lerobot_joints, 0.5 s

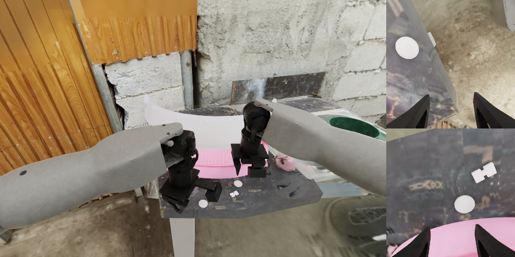R joints -73 -38 73 93 9 37 98, 612 -97 54, 1 1 -100, 0 100 1, 47. L joints 73 46 -76 -114 -17 43 99, 491 101 52, 1 0 -100, -93 37 0, 46. Torso joints -520. Base. Camera 150 57 508, 85 3 -53, 2 -100 -1
{"right_j1.pos": -73.4, "right_j2.pos": -37.8, "right_j3.pos": 73.2, "right_j4.pos": 93.1, "right_j5.pos": 8.5, "right_j6.pos": 37.3, "right_j7.pos": 97.8, "right_grip.pos": 52, "left_j1.pos": 72.7, "left_j2.pos": 46.5, "left_j3.pos": -75.7, "left_j4.pos": -114.1, "left_j5.pos": -17.1, "left_j6.pos": 43.3, "left_j7.pos": 98.6, "left_grip.pos": 52, "t1.pos": -520.0, "forward.pos": 0.0, "left.pos": 0.0, "turn_left.pos": 0.0}

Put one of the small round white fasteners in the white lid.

{"right_j1.pos": -77.5, "right_j2.pos": -38.0, "right_j3.pos": 79.5, "right_j4.pos": 93.2, "right_j5.pos": 8.6, "right_j6.pos": 36.3, "right_j7.pos": 93.1, "right_grip.pos": 53, "left_j1.pos": 72.7, "left_j2.pos": 46.5, "left_j3.pos": -75.7, "left_j4.pos": -114.1, "left_j5.pos": -17.1, "left_j6.pos": 43.3, "left_j7.pos": 98.6, "left_grip.pos": 53, "t1.pos": -520.0, "forward.pos": -0.1, "left.pos": 0.0, "turn_left.pos": 0.0}
